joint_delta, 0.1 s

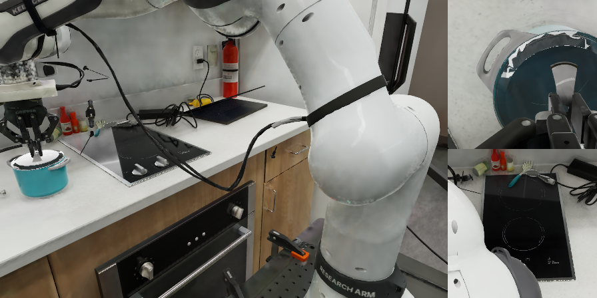R joints -1 40 30 -76 -20 111 50, 682 249 298, 0 0 -100, 32 95 0, 12. Camera -107 419 587, 64 -67 -39, -72 -69 0

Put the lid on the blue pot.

R500500500500501500500530
